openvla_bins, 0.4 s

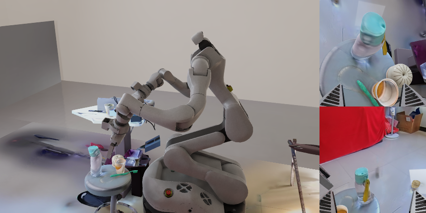R -236 38 1807, -65 65 -40, -65 -21 73, 118. L -260 242 1615, -29 70 66, 32 -57 75, 90. Base. Camera 975, 0 -94 -34

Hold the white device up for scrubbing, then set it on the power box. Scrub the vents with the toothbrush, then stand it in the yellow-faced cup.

112 157 115 151 126 110 252 127 138 134 118 116 104 167 128 128 128
